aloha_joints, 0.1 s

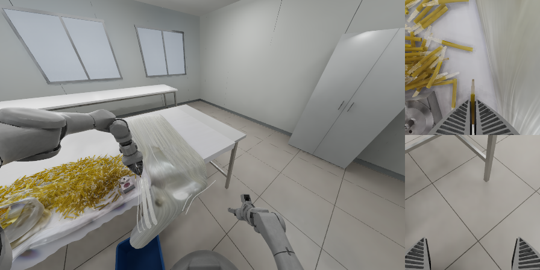R joints -67 1 1 -102 0 -54 0, 444 -223 -203, 50 1 -87, -1 -100 -2, 119. L joints -40 48 121 -47 -162 58 44, 554 421 32, 0 0 -100, 49 -87 1, 5. Base. Camera 57 24 644, 84 -1 -54, 0 -100 1
[-0.698, 0.835, 2.114, -0.815, -2.826, 1.009, 0.774, 0.04, -1.177, 0.019, 0.009, -1.780, 0.000, -0.949, 0.005, 0.99, 0.000, 0.000, 0.000]

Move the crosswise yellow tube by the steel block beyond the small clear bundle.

[-0.691, 0.830, 2.113, -0.806, -2.821, 1.009, 0.766, 0.01, -1.177, 0.019, 0.009, -1.780, 0.000, -0.949, 0.005, 0.99, 0.000, 0.000, 0.000]
